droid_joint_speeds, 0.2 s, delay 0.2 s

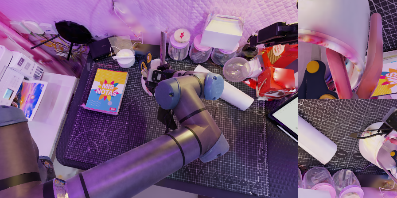R joints 77 -90 86 -99 -60 -22, 584 -216 431, 32 43 -84, -28 89 35, 46. L joints 36 -63 86 -82 -47 -131, 573 102 179, 33 72 -61, -90 43 1, 31. Camera 262 -8 820, 31 13 -94, 17 -98 -8

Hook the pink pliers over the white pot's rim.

[0.00, 0.00, 0.00, 0.00, 0.00, 0.00, 0.48, 0.00, 0.00, 0.00, 0.01, 0.00, 0.00, 1.00]
